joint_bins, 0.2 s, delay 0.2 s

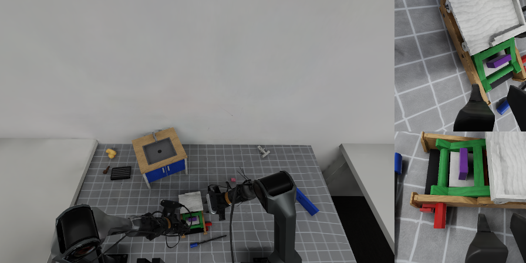R joints 20 119 -40 -89 -37 12, 244 -72 24, -3 62 -78, 98 16 9, 34. L joints -59 98 -27 -17 -2 -31, 156 40 63, 22 -40 -89, -31 -89 32, 37. Camera -78 -27 965, 63 1 -78, 1 -100 0

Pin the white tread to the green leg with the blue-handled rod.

128 128 128 128 128 128 87 121 128 131 131 121 148 93
